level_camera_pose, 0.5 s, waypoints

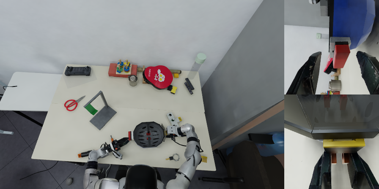R 173 1004 259, -74 67 -5, -6 1 100, 19. L -73 982 221, 90 2 44, 1 100 -5, 50. Camera 1061, 2 87 49, 100 -2 0
R543751315426567495494501600019 L482745305590502544501600495050

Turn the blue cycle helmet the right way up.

R544751314423564503505501600015 L480743307588499547502600497050
